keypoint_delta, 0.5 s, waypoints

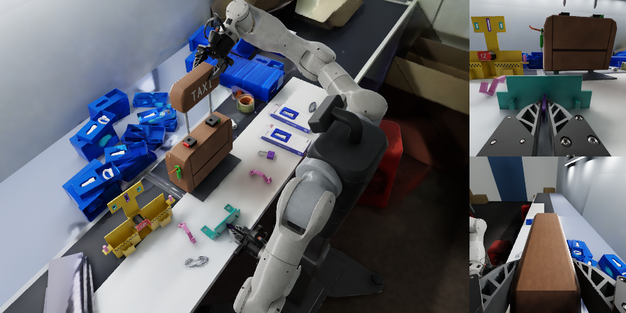R -112 754 980, -53 44 -73, -81 0 59, 60. L -19 1209 656, -74 8 67, 67 0 74, 4. Camera 1227, 0 77 64, 100 0 0

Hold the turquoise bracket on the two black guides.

R500500500467500524533500476 L497457499497499497503499504
